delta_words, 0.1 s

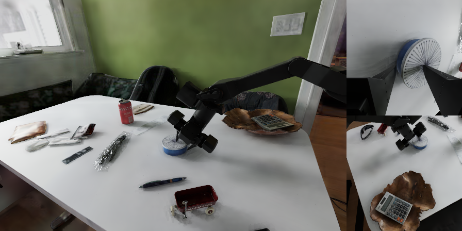R 21 343 532, -44 86 25, -75 -51 42, 48. Camera 378, -2 40 92, 100 5 0

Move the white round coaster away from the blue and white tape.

R left 1 down 6 away 1 tipaway 1 tipleft 1 open 1
